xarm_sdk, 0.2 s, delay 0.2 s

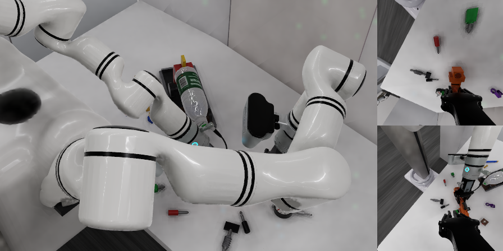R 336 -210 141, -16 21 -97, 78 63 1, 14. L 367 -127 46, 38 -48 -79, 69 72 -10, 19. Camera -194 -531 1012, 47 46 -75, 70 -71 0
right.set_servo_cartesian([336.4, -210.2, 141.1, 179.5, -15.1, 129.2])
right.set_gripper_position(198)
left.set_servo_cartesian([366.9, -127.5, 46.4, -172.7, 36.8, 140.5])
left.set_gripper_position(258)

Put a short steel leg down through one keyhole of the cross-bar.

right.set_servo_cartesian([336.5, -210.2, 141.0, 179.5, -15.1, 129.2])
right.set_gripper_position(194)
left.set_servo_cartesian([364.7, -128.8, 31.3, -171.8, 36.7, 141.2])
left.set_gripper_position(0)
